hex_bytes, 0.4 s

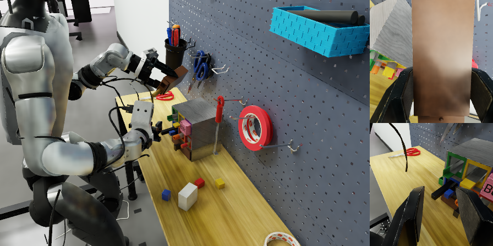R -88 459 707, 25 18 95, 97 0 -26, 34. L -41 363 780, 88 47 -3, 45 -85 -26, 51. Camera 605, 0 55 84, 100 0 0

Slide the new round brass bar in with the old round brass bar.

8898227778327F744A9A57FF7FA7FB800800800875
